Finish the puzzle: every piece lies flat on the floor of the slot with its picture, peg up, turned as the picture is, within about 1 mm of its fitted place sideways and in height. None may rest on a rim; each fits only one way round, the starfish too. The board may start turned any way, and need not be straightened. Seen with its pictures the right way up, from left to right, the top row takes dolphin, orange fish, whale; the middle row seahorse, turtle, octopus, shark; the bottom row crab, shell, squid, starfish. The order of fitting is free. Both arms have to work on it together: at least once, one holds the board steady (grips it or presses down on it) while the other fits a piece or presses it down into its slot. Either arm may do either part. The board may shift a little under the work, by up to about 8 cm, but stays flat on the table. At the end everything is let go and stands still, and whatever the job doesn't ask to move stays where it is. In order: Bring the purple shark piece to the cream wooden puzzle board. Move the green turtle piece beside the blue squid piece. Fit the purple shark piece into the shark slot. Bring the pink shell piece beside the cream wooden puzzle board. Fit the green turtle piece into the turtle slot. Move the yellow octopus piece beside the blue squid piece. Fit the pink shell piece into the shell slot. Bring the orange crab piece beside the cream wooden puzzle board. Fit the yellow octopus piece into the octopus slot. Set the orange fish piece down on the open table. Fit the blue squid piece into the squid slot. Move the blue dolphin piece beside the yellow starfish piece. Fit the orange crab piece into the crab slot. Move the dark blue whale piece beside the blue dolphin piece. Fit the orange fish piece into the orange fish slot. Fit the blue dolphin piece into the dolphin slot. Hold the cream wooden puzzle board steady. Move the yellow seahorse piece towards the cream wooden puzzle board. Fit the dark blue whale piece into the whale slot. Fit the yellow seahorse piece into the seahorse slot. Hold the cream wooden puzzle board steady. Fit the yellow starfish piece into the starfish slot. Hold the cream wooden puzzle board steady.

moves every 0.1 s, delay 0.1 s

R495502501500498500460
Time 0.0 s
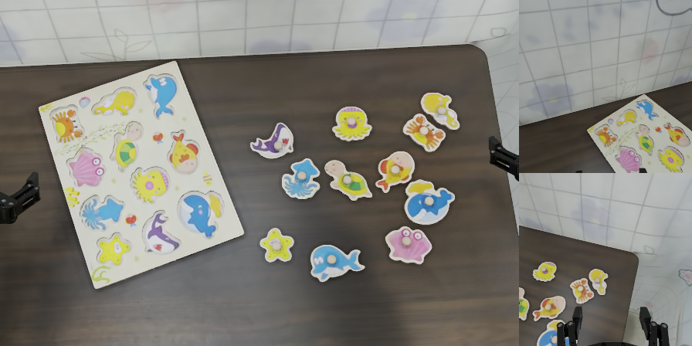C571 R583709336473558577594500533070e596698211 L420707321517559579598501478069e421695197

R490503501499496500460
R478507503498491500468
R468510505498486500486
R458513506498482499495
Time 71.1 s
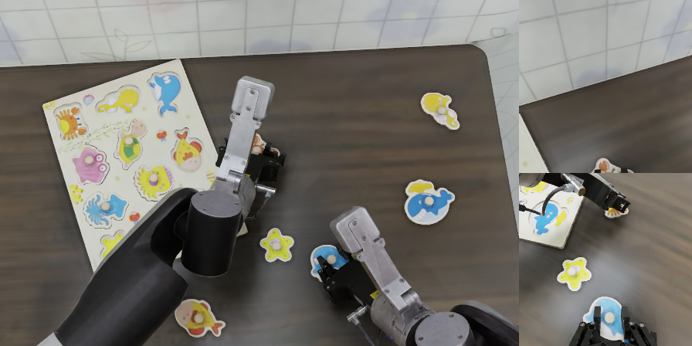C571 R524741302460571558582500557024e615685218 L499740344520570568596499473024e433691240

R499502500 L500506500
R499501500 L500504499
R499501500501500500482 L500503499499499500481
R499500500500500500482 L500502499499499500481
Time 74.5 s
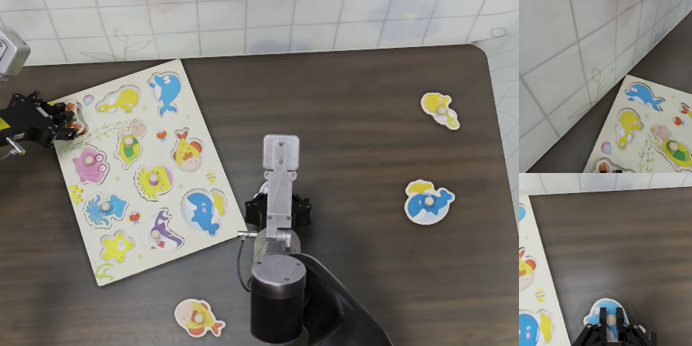C571 R506739325503572570600500496011e561704224 L428739356549571550572499431011e405664249

R500499503 L503499501
R501498503 L503498501
R501497503 L503498501
R501497503 L504498501
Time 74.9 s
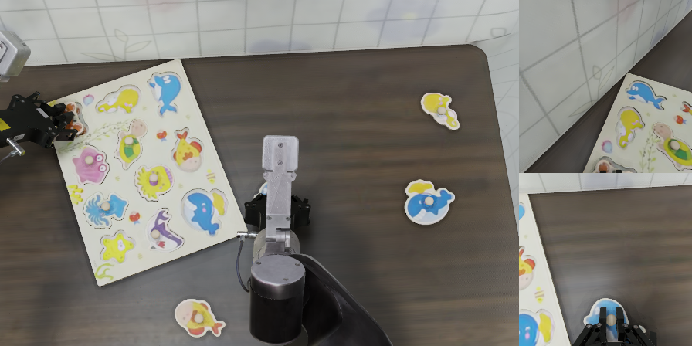C571 R506740325503572570600500496011e561704225 L428739356549571550572499431011e406665249

R501497503 L504497501
R501497503 L503497501
R500497502 L502498501
R500498501
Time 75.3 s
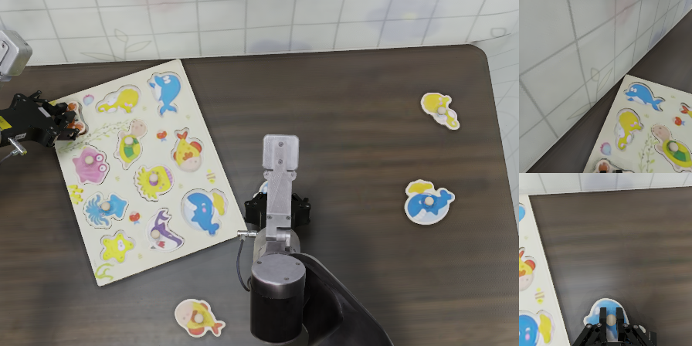C571 R506739326503572570600500496011e561704225 L428739356550571550571499430011e406664250

R501499501e504500503
Re504500503
hold
hold
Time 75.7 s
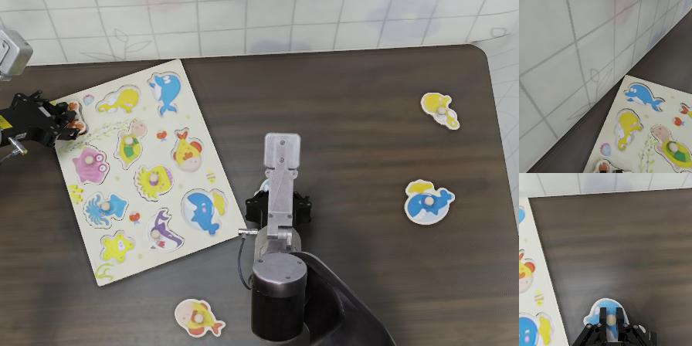C571 R506739326503571570600500496011e561704225 L429739356550571550571499430011e406664250

hold
R499501499 L501501500
R500502500 L502502500
R501503501 L501503500
R501505501 L500504500
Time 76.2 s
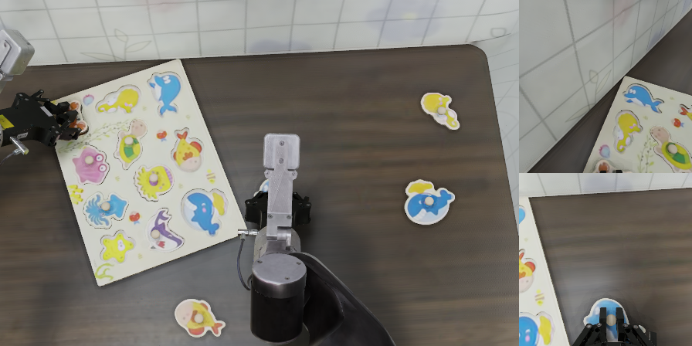C571 R506739326503571570600500496011e562704226 L429739356550571550571499430011e406665250

R500505500 L499506500
R500505500 L499506499
R500505500 L499506499
R500505500e506500504 L499506499
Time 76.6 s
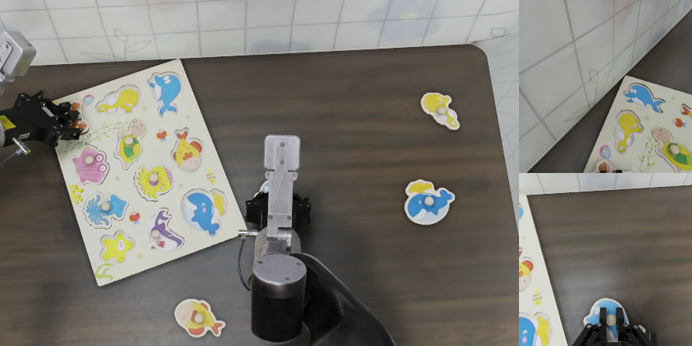C571 R506741326503571570600500496011e562704226 L429740357550570550571500430011e407665250

R500504500e507500505 L500506499
R502503501 L500507498
R501502501 L499507497
R501502500 L499507496
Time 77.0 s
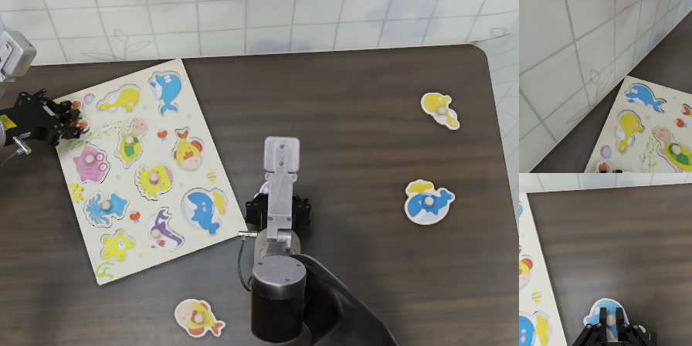C571 R506742326503571570600500496011e563704227 L429740357550570551571500430011e408665251

R500502500 L499507496
R500502500 L499507496
R500502499 L499507496
R500502499 L499507496
L499507496
L499507496
L499507496
L499507496
L499507496
L499507496
L499507496
L499504498
L500501500
L500501498
L499501497500501501490
L498502497
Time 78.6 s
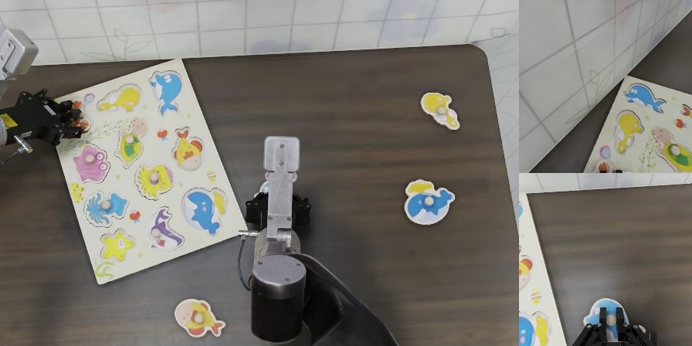C571 R506742327503571570600500496011e564704227 L430740357550570550571500429011e408665251

L497502497
L498502497
L498503499
L498504499
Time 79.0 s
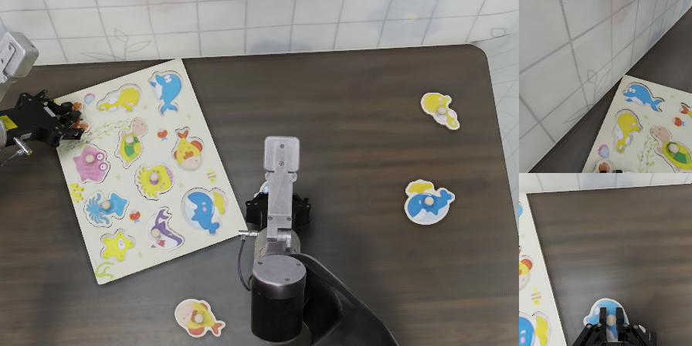C571 R506742327503571570600500496011e564704227 L430740357550570550570500429011e407665251

L498505500
L498505499
L498504498
L498504498
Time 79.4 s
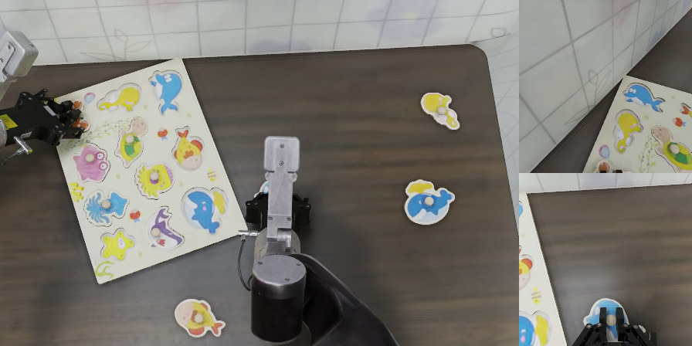C571 R506742327503571570600500496011e564704227 L430740357551570551570500429011e408665251

L498504498
L498504498
L498504498
L498504498
L498504498
L498504498
L498504498
L498504498
L498504498
L498504498
L499502499
L500501500
L499501499
L498501499
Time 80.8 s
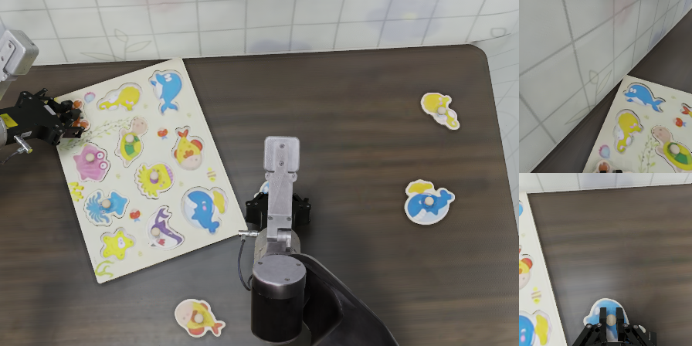C571 R506742327503571570600500496011e564704227 L430740357550570550571500429011e408665252

L497501498
L496501498
L497502498
L499502499
L499503499
L499504500
L499504499
L499504498
L499504498
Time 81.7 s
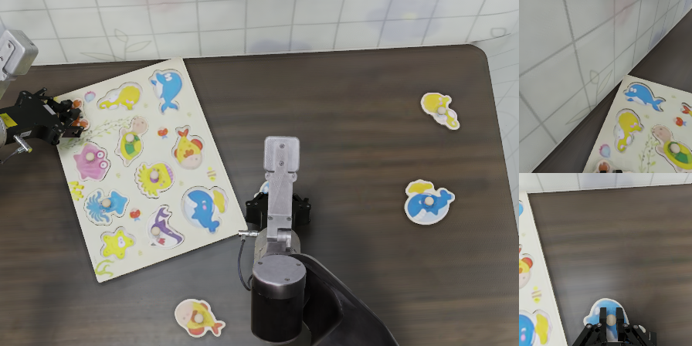C571 R506742327503571570600500496011e564704227 L430740358550570550570500429011e409665252

L499504498
L499504498
L499504498
L499504498
L499504498
L499504498
L499504498
L499504498
L499504498
L499504498
L500502499
L500501500
L500501499
L499501499
L498501498
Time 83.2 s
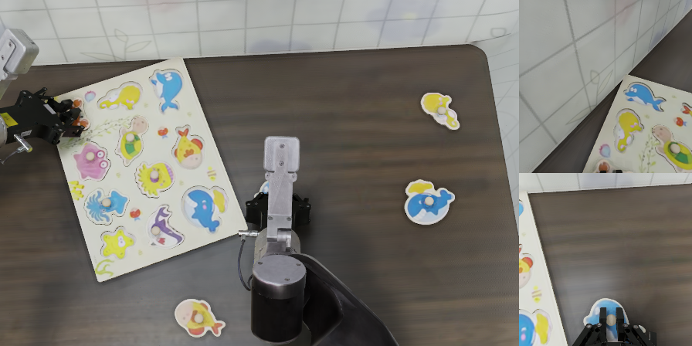C571 R506742327503571570600500496011e564704227 L430740358550570550571500429011e409665252

L496501497
L497502498
L500501500
L501502501
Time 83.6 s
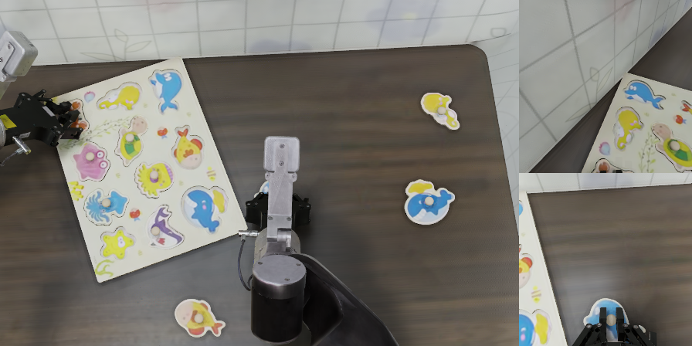C571 R506742327503571570600500496011e564704227 L429741357550571550571500429011e409665252

L501503501
L501502500
L500502499
L500502499
